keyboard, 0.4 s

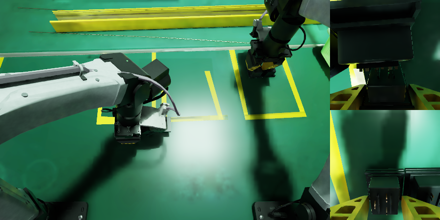R 299 526 378, 0 100 -2, 100 0 6, 32. L -104 527 170, -17 98 -5, 8 -3 -100, 42. Camera 563, 0 92 39, 100 0 0

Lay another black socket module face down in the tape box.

R> a4 r42 s3 k2 e4 j4 x1 L> d13 r41 w4 i7 q2 l6 x42
